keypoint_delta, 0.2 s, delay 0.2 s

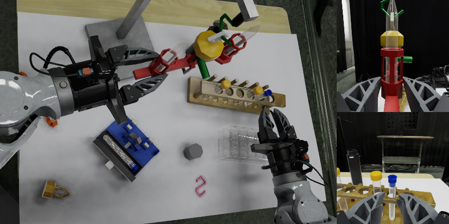R 583 813 256, -11 17 98, 99 0 11, 23. L 224 624 256, 93 0 37, 37 0 -93, 29. Camera 924, 35 90 26, 93 -37 0

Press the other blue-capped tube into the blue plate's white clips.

R498504525496499499505499500 L500500500490500526511500473
